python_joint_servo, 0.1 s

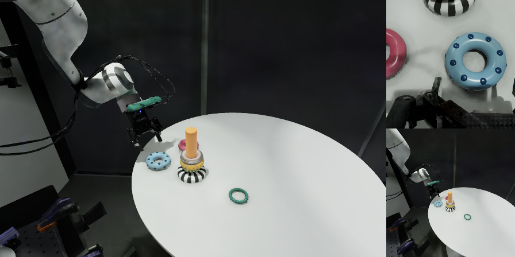R joints 22 30 2 -117 -41 127 -37, 528 119 57, 3 -54 -84, -100 -5 0, 87. Camera 193 -485 512, 60 64 -49, 72 -69 -2
arm.servo_j([0.377, 0.527, 0.034, -2.034, -0.724, 2.211, -0.649])
arm.gripper.move(0.087)

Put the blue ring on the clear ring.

arm.servo_j([0.375, 0.531, 0.043, -2.037, -0.710, 2.221, -0.651])
arm.gripper.move(0.088)
